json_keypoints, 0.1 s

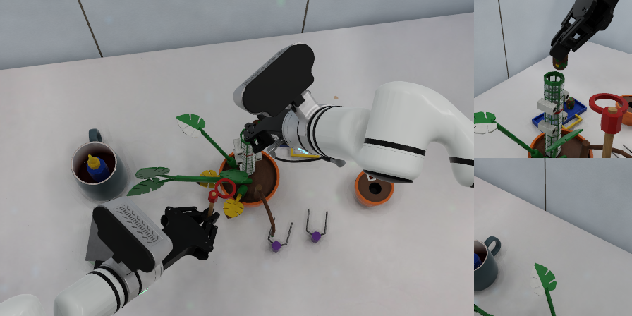R 449 -46 237, 46 32 -83, 60 -80 3, 18. L 340 35 165, 53 -63 -57, -76 -65 1, 5. Camera 102 23 1030, 35 -4 -94, -11 -99 0
{"right": {"points": [394.2, -84.0, 336.9, 437.9, -30.8, 236.9, 460.6, -61.2, 237.8]}, "left": {"points": [277.0, 111.0, 233.7, 330.5, 26.9, 165.6, 349.9, 43.3, 165.3]}}

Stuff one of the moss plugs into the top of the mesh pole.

{"right": {"points": [394.5, -79.4, 338.4, 442.8, -31.5, 239.0, 455.1, -47.4, 239.3]}, "left": {"points": [277.4, 111.0, 234.0, 332.9, 28.8, 165.8, 348.1, 41.7, 165.5]}}
